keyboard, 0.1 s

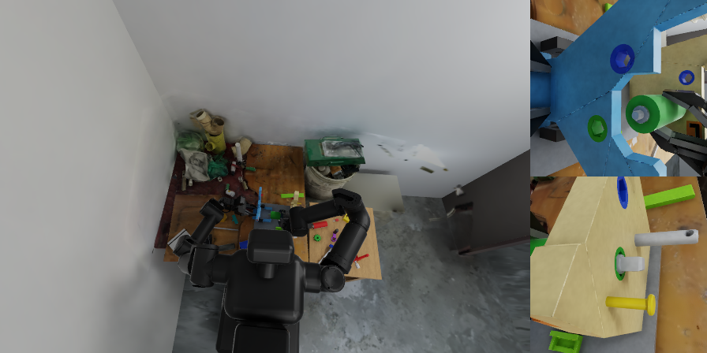R 118 1303 427, -20 83 51, -10 50 -86, 44. L -37 1362 474, 86 50 -9, -11 1 -99, 32. Camera 1424, 2 88 47, 100 -2 0

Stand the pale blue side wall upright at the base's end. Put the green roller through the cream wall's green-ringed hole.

R> x17 L> d5 f2 k1 x17
